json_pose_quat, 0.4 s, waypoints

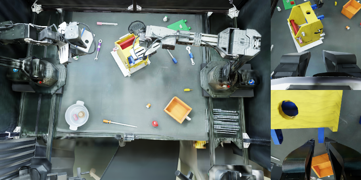R 60 -64 197, -1 0 -100, 51 -86 0, 15. L 38 196 322, 9 -63 -77, -99 -13 -1, 21. Camera -267 -11 1064, 19 0 -98, 2 -100 1
{"right": {"position": [0.060, -0.064, 0.197], "rotation": [0.000, 0.964, 0.266, -0.006], "gripper": 0.015}, "left": {"position": [0.038, 0.196, 0.322], "rotation": [0.223, 0.705, -0.622, 0.257], "gripper": 0.021}}

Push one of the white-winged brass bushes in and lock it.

{"right": {"position": [0.060, -0.065, 0.248], "rotation": [0.001, 0.963, 0.268, -0.005]}, "left": {"gripper": 0.020}}
